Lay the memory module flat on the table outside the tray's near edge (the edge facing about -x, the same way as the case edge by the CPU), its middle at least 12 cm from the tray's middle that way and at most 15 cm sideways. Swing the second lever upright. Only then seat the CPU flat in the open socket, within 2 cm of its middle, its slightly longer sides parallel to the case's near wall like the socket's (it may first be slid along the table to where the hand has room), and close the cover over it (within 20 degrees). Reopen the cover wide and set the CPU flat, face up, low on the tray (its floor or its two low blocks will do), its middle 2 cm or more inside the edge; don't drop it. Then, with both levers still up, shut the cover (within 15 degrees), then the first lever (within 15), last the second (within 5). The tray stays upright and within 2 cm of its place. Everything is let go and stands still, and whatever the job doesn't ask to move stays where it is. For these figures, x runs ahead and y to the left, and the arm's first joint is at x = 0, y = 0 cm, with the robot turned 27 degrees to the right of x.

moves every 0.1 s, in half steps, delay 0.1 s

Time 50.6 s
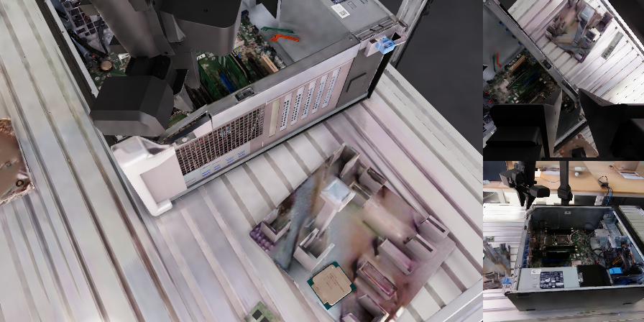C563 R484583315524597497490500401026

R428514620498446513500
R429522623498444513494
R429522623497444514495
R429532619497442514493
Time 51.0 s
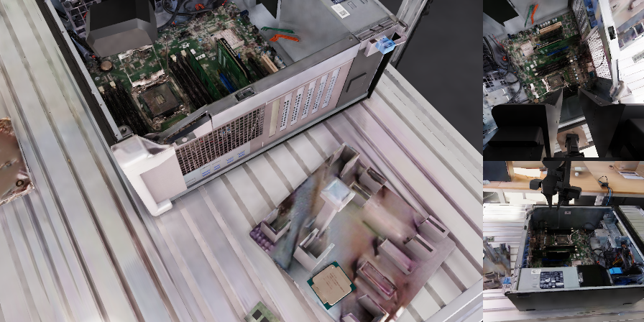C563 R470587340515599502528498404018

R431544615497438514500
R449564584495462513500
R467574557494488512500
R483586529495502511500
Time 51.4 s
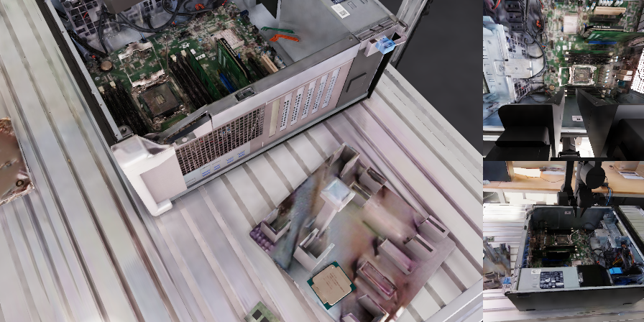C563 R459598358504600503553500415017

R487590521495500509500
R492586512495500509500
R493578510495500506500
R496562504
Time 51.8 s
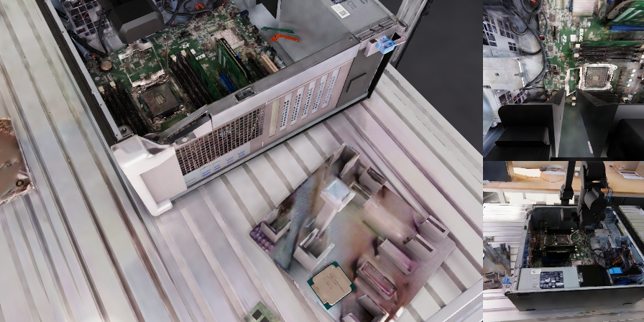C563 R457615360499600499553500415017

R500554500
R501528498500500500495
R504508496500500500495
R511488483500500500495
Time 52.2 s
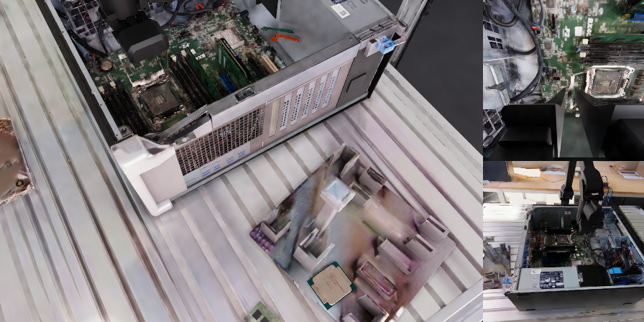C563 R457622360499600499553500415011

R518478473
R523478464
R526482462
R528490458
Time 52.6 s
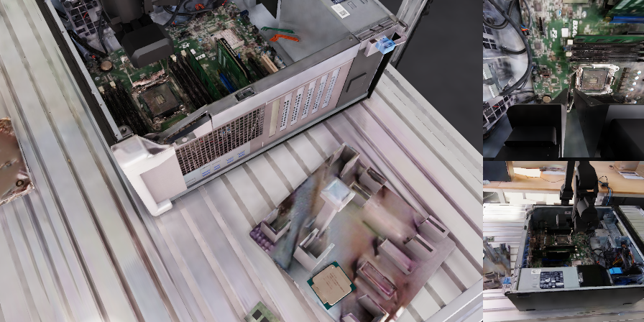C563 R460618355498600499553500415008

R528498458
R526508457
R525514459
R523522463
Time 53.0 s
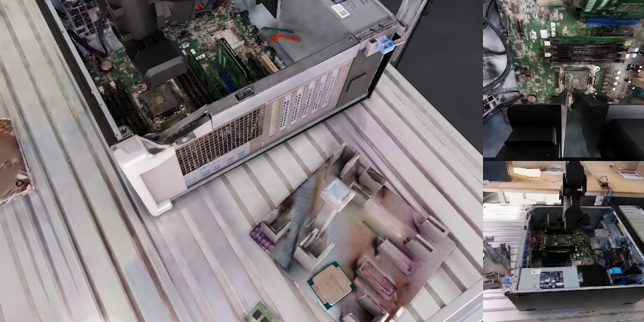C563 R466619345498600499553500415008

R521530463
R517534471
R514536476
R509536482
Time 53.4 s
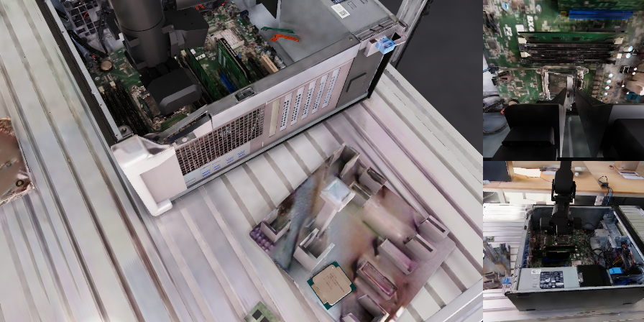C563 R470625340498600499553500415011

R509534487
R506526492
R503520495
R502510496
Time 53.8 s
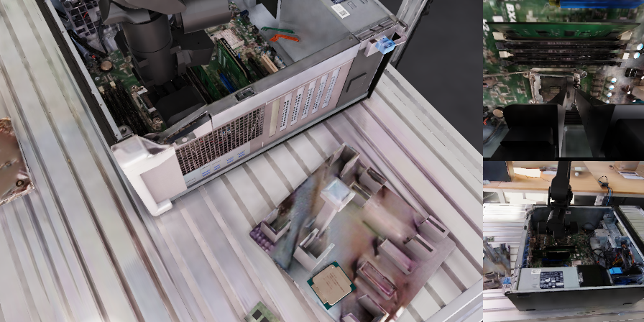C563 R471630338498600499553500415012

R501504498
hold
hold
R498476495498500499511
R497450492496500498511
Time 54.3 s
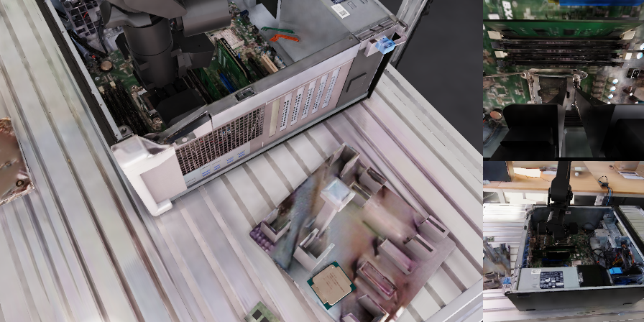C563 R471630338498600499553500415016

R493434483488500492528
R482436473481500488518
R472460470485500490512
R464482473494502495500
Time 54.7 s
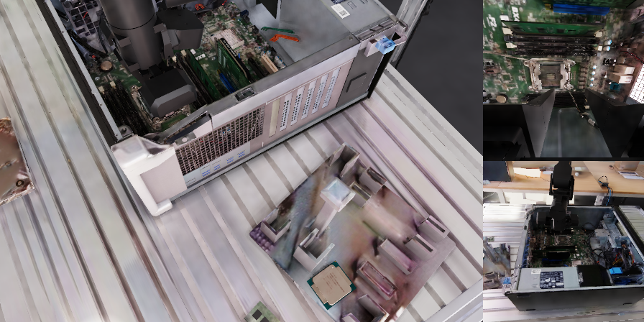C563 R468618333505599489553488416045

R462496492504500502494
R466498510511500505495
R469504531521500513492
R470506541526500515494
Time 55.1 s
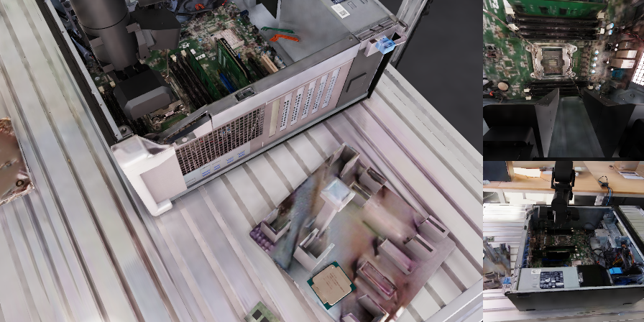C563 R461617333501600495553495415039

R475516541530500520492
R477528537532500521496
R480538530529500519494
R482542527524500514500
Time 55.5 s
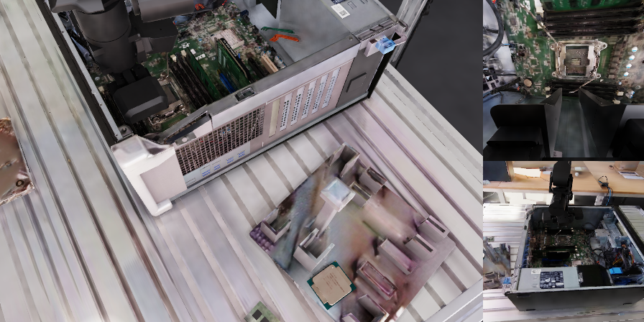C563 R456622341488598516551520416018

R489538517515500510505
R493532510510500507500
R497518505
R499506502
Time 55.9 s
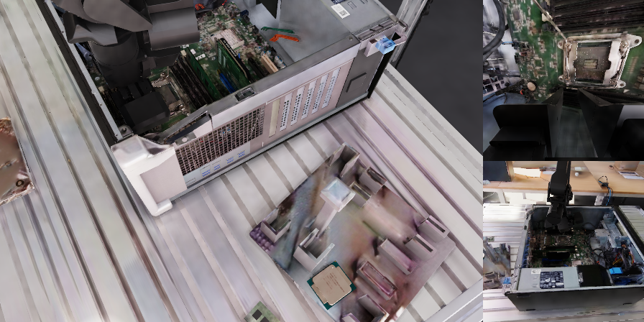C563 R454629343483596524550529418023

hold
hold
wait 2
R504470504488500492500
R507440508479500485500
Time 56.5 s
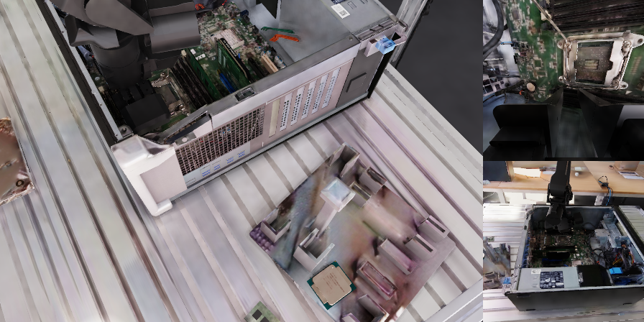C563 R455627344484596523551527418023

R528436530471500481505
R545448549469500482505
R554464557477500484505
R553478549483500489500
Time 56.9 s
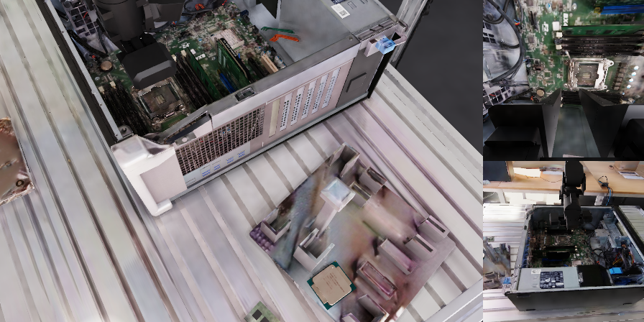C563 R462616352497600502553504415028

R550492530491500495500
R549498514
R541502480495502497500
R533500461493500496500
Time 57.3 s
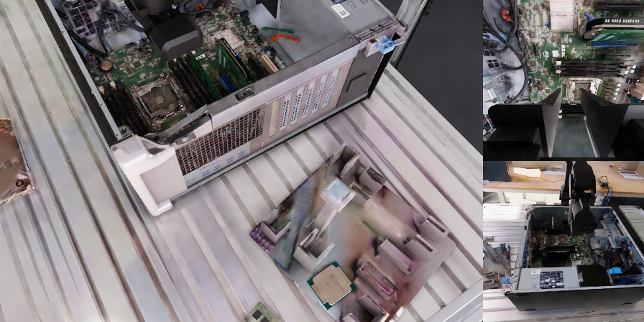C563 R472615355499600498553499415028

R530508450489500495500
R527516451487500491500
R523530455485500490500
R521536459486500493500
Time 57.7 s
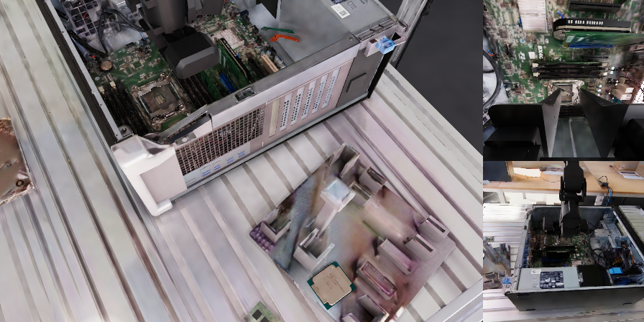C563 R477618345504599490552489415028

R517544466488500492500
R512550472488500494500
R506544483491500495500
R503534490
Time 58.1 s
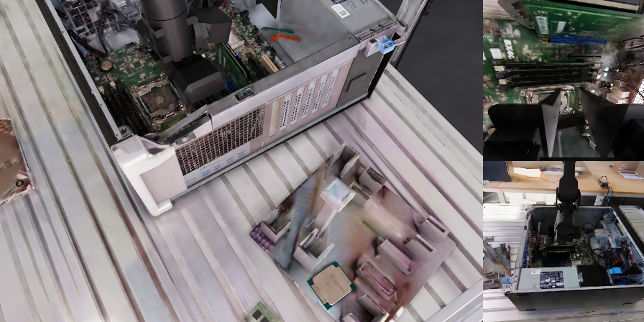C563 R480627340509598482552480417028

R500518496
R499506497
hold
hold
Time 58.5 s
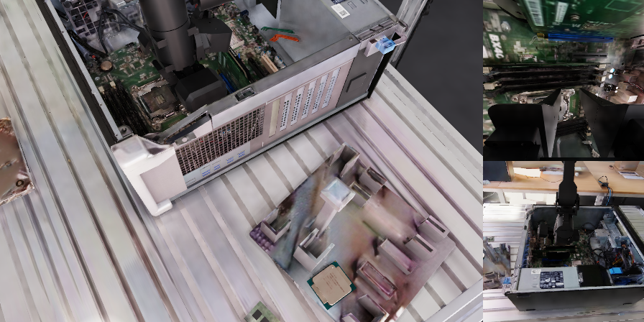C563 R480629339509598482552480417028

R496474500
R492448503
R482424509511500501515
R471418512521498502515
R463412515531498505532
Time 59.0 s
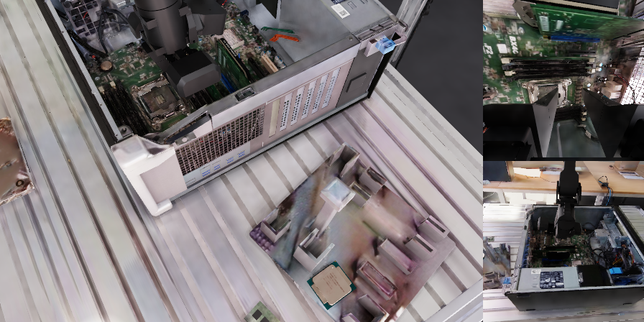C563 R477616340508599488552486416046

R458410517535498506524
R474444512522500505514
R491480504509500500500
hold
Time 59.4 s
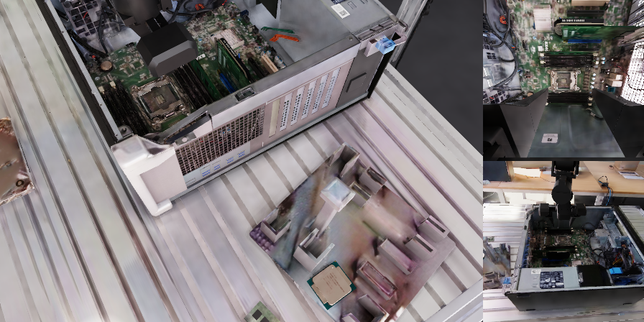C563 R471605342505600504553501415069

hold
hold
hold
hold
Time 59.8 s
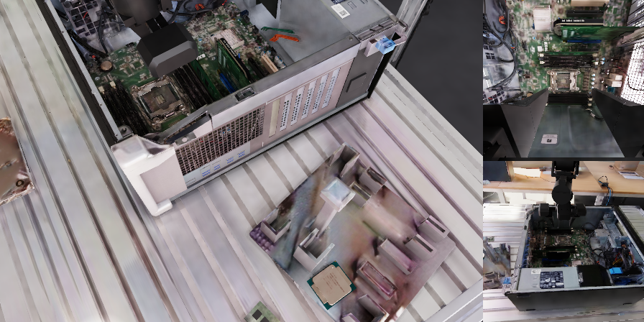C563 R472605342506600504553501415069

hold
hold
hold
hold
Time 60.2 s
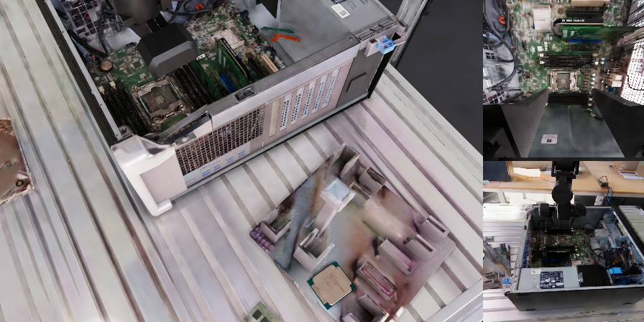C563 R471605342506600504553501415069

hold
hold
hold
hold
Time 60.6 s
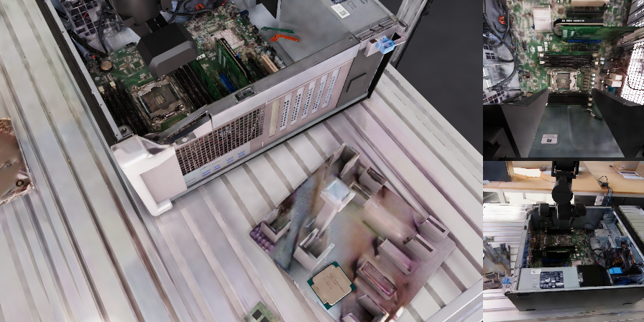C563 R471605342506600504553501415069

hold
hold
hold
hold
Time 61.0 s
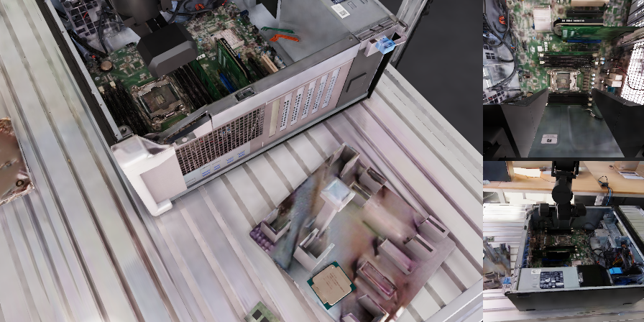C563 R471605342506600504553501415069

done
